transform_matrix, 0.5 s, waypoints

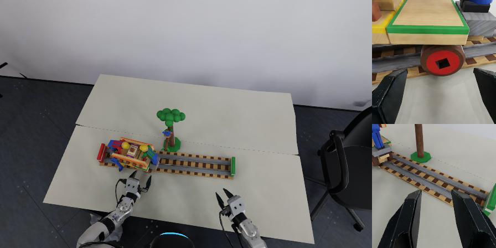R 268 -153 165, 80 53 -27, 55 -83 0, 30. L 347 187 37, 94 -23 -25, -24 -97 1, 68. Camera 49 -21 1073, 49 3 -87, 9 -100 1
right matrix: 0.221 0.551 0.805 0.268 0.147 -0.835 0.531 -0.153 0.964 0.001 -0.266 0.165; gripper: 0.030
left matrix: 0.244 -0.236 0.941 0.347 -0.049 -0.972 -0.231 0.187 0.968 0.010 -0.249 0.037; gripper: 0.068

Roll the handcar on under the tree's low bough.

right matrix: 0.221 0.551 0.805 0.268 0.148 -0.835 0.530 -0.153 0.964 0.002 -0.266 0.165
left matrix: 0.249 -0.228 0.941 0.376 -0.050 -0.974 -0.223 0.175 0.967 0.009 -0.253 0.030
